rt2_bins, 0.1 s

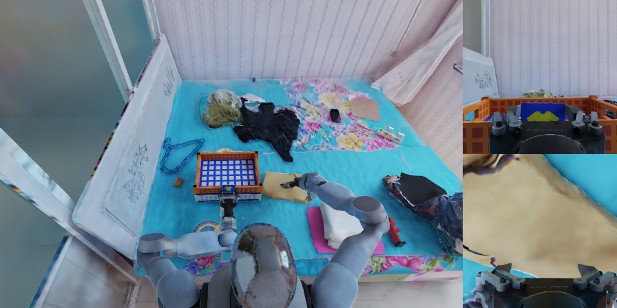R 711 -305 43, 59 27 -76, -41 91 0, 103. L 585 72 190, 100 0 9, 0 -100 -1, 70. Camera -120 66 1236, 67 -1 -74, -2 -100 0

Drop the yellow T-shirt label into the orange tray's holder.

0 128 128 128 128 128 128 1 128 128 125 128 128 128 86
